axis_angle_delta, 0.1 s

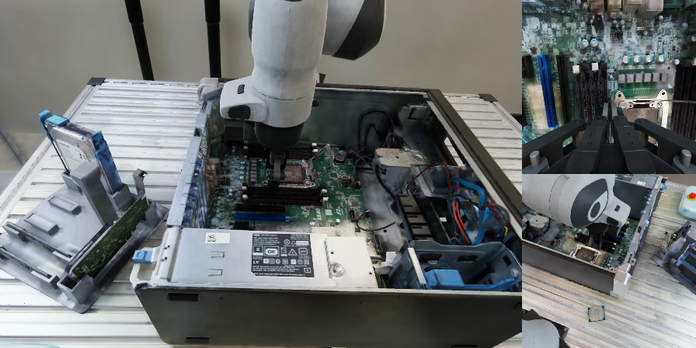R 353 74 52, -7 -1 -100, -95 -30 7, 1. Camera 753 162 459, -69 -19 -70, -32 95 5

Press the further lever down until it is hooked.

position: -0.1 -0.7 -0.6; rotation: -0.43 -0.28 0.86 1.1; gripper: 0.0
